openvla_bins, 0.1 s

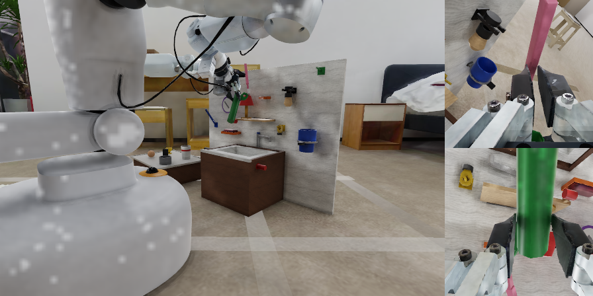R 54 -193 957, 38 50 77, -90 0 44, 28. L 92 -308 1023, 85 30 -43, -28 -45 -85, 8. Camera 448, 0 -98 -18

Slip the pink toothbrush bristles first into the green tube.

128 128 128 128 128 128 34 127 127 129 125 127 128 0
